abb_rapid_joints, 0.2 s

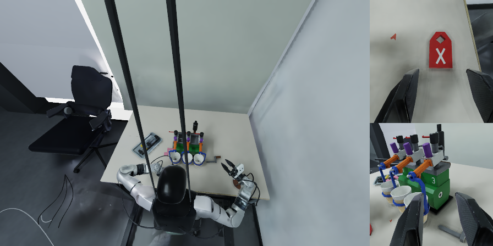R joints 4 -52 -43 2 54 23 70, 256 -275 208, 73 68 -1, 68 -73 -8, 32. L joints -74 74 -94 -25 -49 10 -27, 182 34 42, -7 -70 -72, -100 9 1, 52. Camera -124 -46 1026, 63 4 -77, 9 -100 2
T_ROB_R: MoveAbsJ [4.3,-51.9,-43.2,2.0,54.0,22.7,70.3], vmax, fine, tool0;
T_ROB_R: g_MoveTo 32.0;
T_ROB_L: MoveAbsJ [-74.2,73.6,-93.8,-25.2,-48.7,9.6,-27.4], vmax, fine, tool0;
T_ROB_L: g_MoveTo 52.1;

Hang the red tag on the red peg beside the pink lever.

T_ROB_R: MoveAbsJ [5.1,-52.3,-45.3,1.2,53.6,20.2,72.6], vmax, fine, tool0;
T_ROB_R: g_MoveTo 32.5;
T_ROB_L: MoveAbsJ [-73.9,73.6,-93.4,-25.7,-49.2,9.6,-27.2], vmax, fine, tool0;
T_ROB_L: g_MoveTo 53.5;
